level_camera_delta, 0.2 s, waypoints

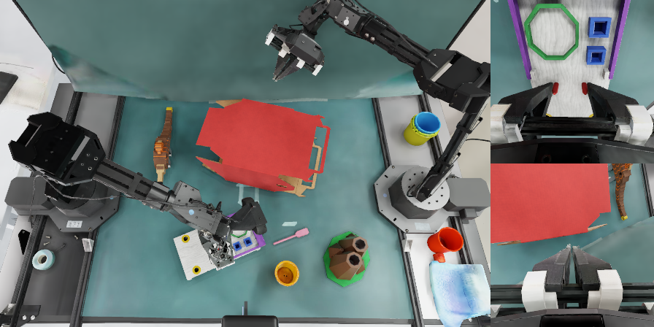R 80 674 567, -48 84 -26, -86 -39 34, 0. L -83 855 169, -4 100 0, 38 2 -93, 47. Camera 906, -1 91 42, 100 1 0

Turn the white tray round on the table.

R500500500500500500500 L518482513499476495455
